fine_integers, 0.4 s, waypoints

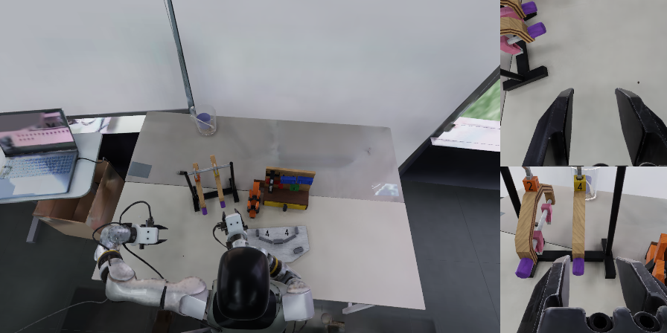R 300 69 152, 91 29 -29, 30 -95 0, 34. L 214 284 151, 27 -66 -70, -94 -3 -33, 31. Camera -90 -17 1136, 51 2 -86, 4 -100 0
30017,6851,15162,-23538,-3650,-17560,3440,21368,28420,15072,17949,-19765,10517,3074

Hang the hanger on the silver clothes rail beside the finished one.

done
